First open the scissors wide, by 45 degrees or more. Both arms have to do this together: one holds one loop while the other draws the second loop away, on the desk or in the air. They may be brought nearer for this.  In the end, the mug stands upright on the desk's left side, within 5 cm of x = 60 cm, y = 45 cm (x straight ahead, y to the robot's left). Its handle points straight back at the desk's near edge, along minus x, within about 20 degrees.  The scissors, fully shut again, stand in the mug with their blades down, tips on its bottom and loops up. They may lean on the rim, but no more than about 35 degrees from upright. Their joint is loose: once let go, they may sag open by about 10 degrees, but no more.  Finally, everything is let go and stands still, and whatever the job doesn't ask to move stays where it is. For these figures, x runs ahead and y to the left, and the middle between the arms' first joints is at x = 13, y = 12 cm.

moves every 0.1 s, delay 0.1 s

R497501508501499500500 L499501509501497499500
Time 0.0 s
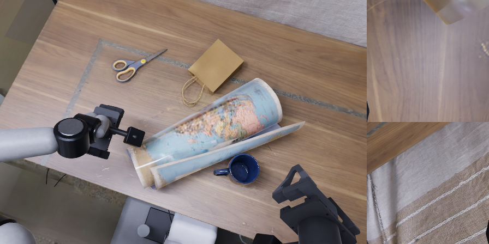C573 R557638263525562574430459559089e556666164 L449712303499600501472500404089e381626268

R494501516503499502495 L496501520502494498500
R490503525505498503488 L496501532503491497490
R488502530506497502490e510500513 L494503536503489497490
R487503532506497502490e512497514 L495504539504489497489e506504509
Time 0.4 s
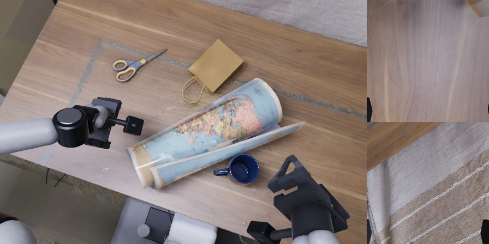C573 R553641272522561576430455555077e559664166 L448712313502600503483503402079e382627269

R487498531507498502493 L495504537504489497495e507505509
R488499532507498502489 L496503537504489496491
R487503532506497502493 L498499541505489496494
R487507532505497503490 L496502540504489497491
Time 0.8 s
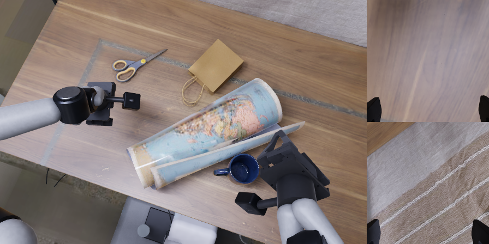C573 R548641285518553583429449549064e563660171 L447713328506599509499509400067e385631273

R487507532505497503493 L495506536502489496494
R486508532505496503490 L496504537503489496491
R485508531506496503494 L495503538504489496494
R484507530507496503492 L497503537504489496491
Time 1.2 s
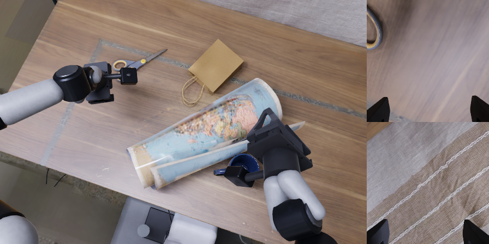C573 R543642298513546588429443541051e568652176 L445715342510599513515512402055e388637277

R484508530508496504495 L495504537503488497494
R484509530509495504494 L496504537503488497491
R483509530509495504500 L497503537504489496494
R483508529510495505495 L496502538504489496491
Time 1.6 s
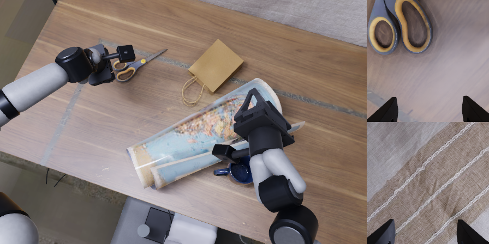C573 R538645308506537593429437530044e571648183 L444716355512598518530513405045e393642281

R482507529511494505500 L494503538504489497494
R484508528512494505500 L495503539504489497491
R484508527513494505500 L497503538504490497494
R490507516507497504500e504487521 L498501524503494498500
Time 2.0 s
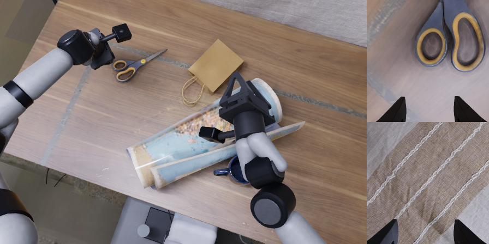C573 R528648321494519598431428510041e574642195 L442718371514596524548515413031e401648285

R491506515506497503500e503484523 L500507517502497499500
R488494517512496503500 L498512519503496499500
R488497518511496503500 L498514518503496499500
R493505514507497503500 L498514510
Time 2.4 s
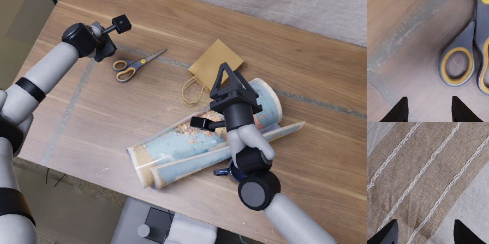C573 R524650327489509599435424499041e575638204 L443722377515595526552515416031e407651288

R495505511505498502500e499485521 L498512506
R498502509505499502500e498482519 L496510506
R495495507505498501500 L495507506
R495493505505498501500 L496505505
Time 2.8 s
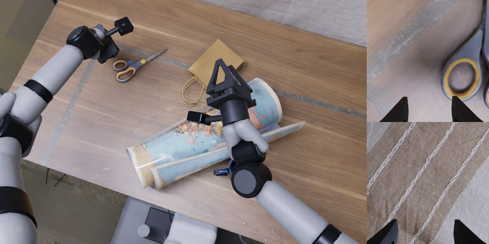C573 R521652330485503599436423492041e574635212 L443727378515595526553514416031e410654288

R501498506504500501500 L496504505
R503499506503500502500e497488512 L495504505
R501500505503500502500e497486513 L494504505
R499495505504500501500 L495504505
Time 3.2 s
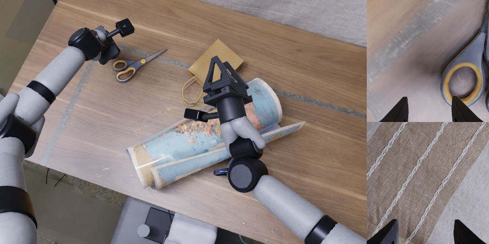C573 R521654332485501599438422491041e573632216 L443729378515595526553514416031e411655288

R497494503504499500500 L496503505
R502496502 L496501504
R504494501e499495502 L494499504
R504495501e499495502 L494498505
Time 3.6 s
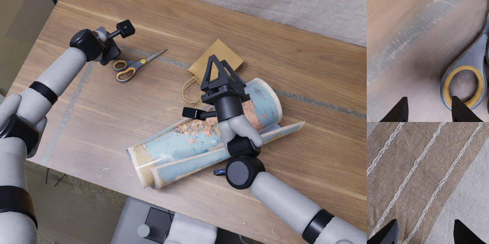C573 R519653333483499599438422488041e572630218 L444730378515595526553514416031e412656288

R503496501 L494498505
R502496500 L494498505
R502498500 L496498503
R502499500 L497499502
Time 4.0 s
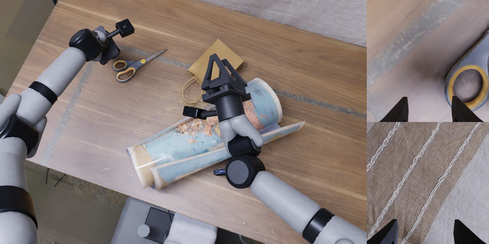C573 R520653333483497599438422487041e572630218 L443730379515595527553516416031e412656288

L498499501
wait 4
L501504495498500499500
L501508491496499498500
L501515490496499498500
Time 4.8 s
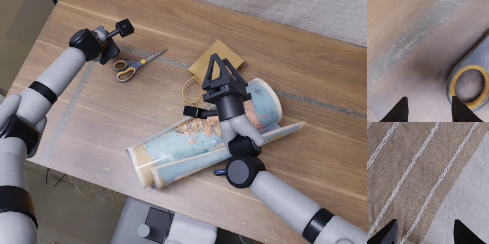C573 R520652333484497599438422487041e572629218 L443731379515595527553515416031e412656288

L502518491496499498500
L502514493497500499500
L504511497
L506509500
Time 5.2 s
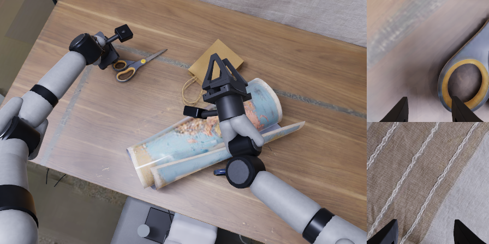C573 R520652333484497599438422487041e572629218 L442736377515596524554513417031e412658288

L504508500
L504507500
L503508499499500499494
L503508499499500499494
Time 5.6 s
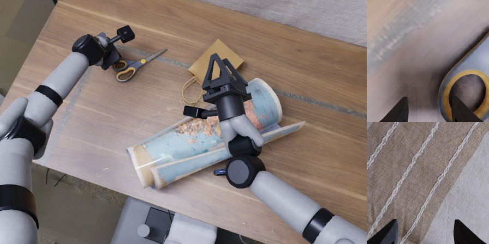C573 R520652333484497599438422487041e572629218 L443738378516596524554512417028e415659288

L502507498499500499488
L501505497499500500492
L500506495499500500479
L499506494499500500483
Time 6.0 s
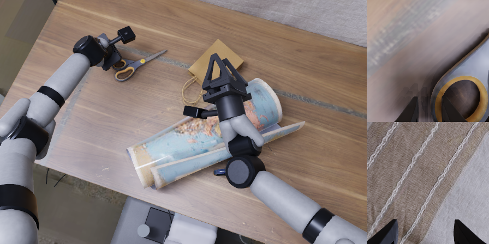C573 R520652333484497599438422487041e572629218 L443740378516596524554512417007e415660288

L498506494499500500493
L499507494498500499493
L499507494498500499494
L500506495
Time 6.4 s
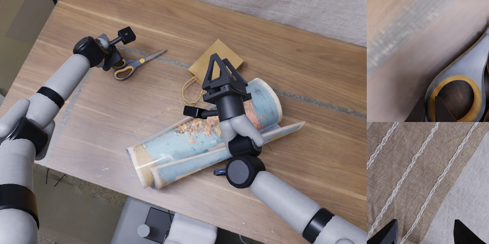C573 R520652333484497599438422487041e572629218 L443739378516595525553513416007e415660288

L500506494
L501506494
L500506495
L501505496
L501504496
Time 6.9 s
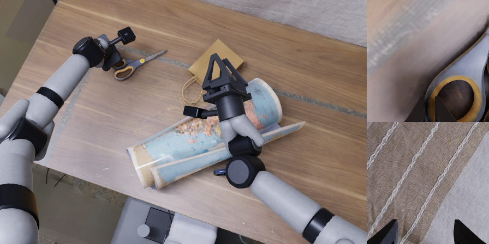C573 R520652333484497599438422487041e572629218 L443739378517595525553513416007e414660288

L501504496
L502504496
L501504497499500500514
L501504497499500500512
L500504497499500500509
hold
L500498501
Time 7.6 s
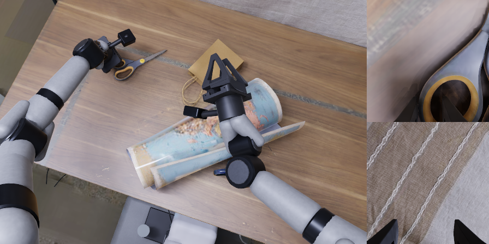C573 R520652333484497599438422487041e572629218 L443741377517596524554512416017e415661288

L500498501
L501498501
L501498501
hold
L500498501
hold
L500498501
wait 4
L500500502
L500500503
L498499504500500501482
L498499504501500501482
L499499503501500501489
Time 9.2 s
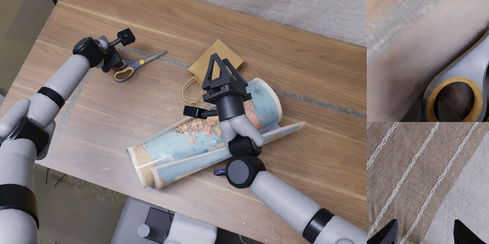C573 R520652333484497599438422487041e572629218 L443741377517596523554510416011e415660288

L499500502501500500490
L499499502501500500490
L500499502
L500499502
hold
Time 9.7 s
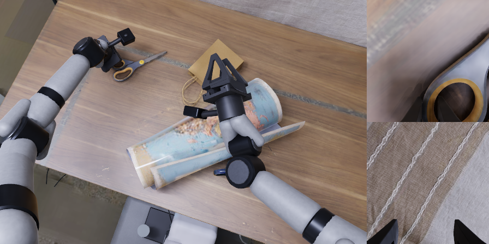C573 R520652333484497599438422487041e572629218 L443741377516596523554511417011e415660288

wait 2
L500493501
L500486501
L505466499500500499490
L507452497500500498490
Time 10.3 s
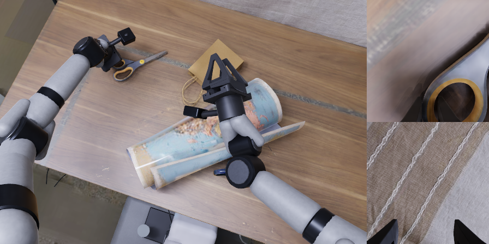C573 R520652333484497599438422487041e572629218 L444738375517596521554509416011e413658288

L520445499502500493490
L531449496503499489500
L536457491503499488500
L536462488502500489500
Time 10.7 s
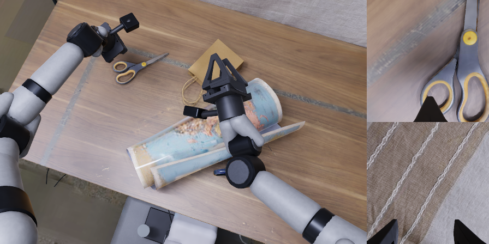C573 R520652333484497599438422487041e572629218 L454718375528593525555507416000e408654288

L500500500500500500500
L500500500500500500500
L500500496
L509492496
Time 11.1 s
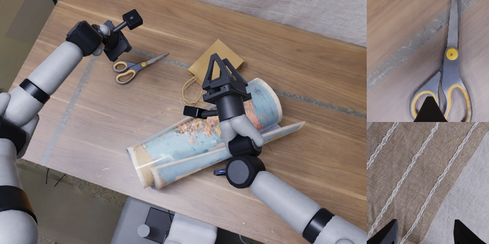C573 R520652333484497599438422487041e572629218 L458715372532591525555504417000e406654287

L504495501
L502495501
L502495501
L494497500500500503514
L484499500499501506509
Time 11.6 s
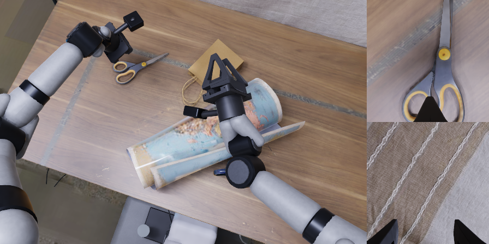C573 R520652333484497599438422487041e572629218 L458714373532591526555504417001e406653287

L472504499497501511518
L461506499496501514511
L471504500497500509507
L481509502499499506509
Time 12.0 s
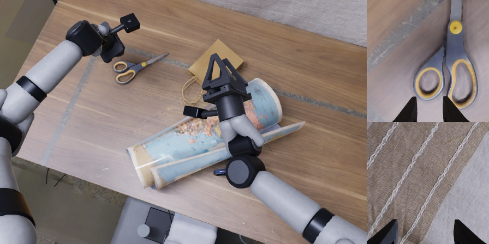C573 R520652333484497599438422487041e572629218 L449715372520596521552508415019e406650287

L485516502499500506508
L485520499498500506505
L496518498498501503500
L501515500
